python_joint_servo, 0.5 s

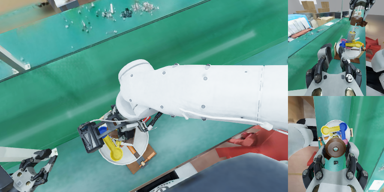R joints 74 -88 -51 -104 43 -38 27, 325 47 365, -3 41 -91, 100 5 0, 65. L joints -101 -13 132 -110 39 -35 51, 346 271 331, 43 -90 -8, -90 -43 0, 19. Camera 216 4 910, 29 -14 -95, -44 -90 0
right.servo_j([1.287, -1.538, -0.895, -1.819, 0.743, -0.665, 0.479])
right.gripper.move(0.065)
left.servo_j([-1.758, -0.232, 2.304, -1.916, 0.673, -0.609, 0.897])
left.gripper.move(0.019)

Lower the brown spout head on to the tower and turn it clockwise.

right.servo_j([1.229, -1.532, -0.861, -1.805, 0.735, -0.616, 0.502])
right.gripper.move(0.024)
left.gripper.move(0.020)
